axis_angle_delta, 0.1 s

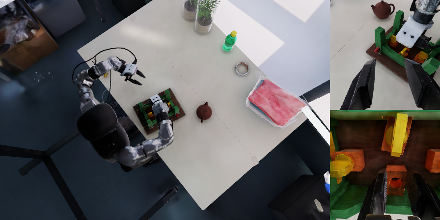R 273 -15 28, 3 16 -99, 99 -16 0, 24. L 279 147 181, 43 -76 -49, -87 -49 0, 38. Camera 107 -282 1257, 15 21 -97, 79 -61 -1

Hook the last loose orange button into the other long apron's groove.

right position: -0.2 -0.1 0.0; rotation: -0.25 0.94 -0.22 0.6; gripper: 0.0
left position: 0.0 0.0 0.0; rotation: -0.85 0.13 -0.51 0.1; gripper: 3.9
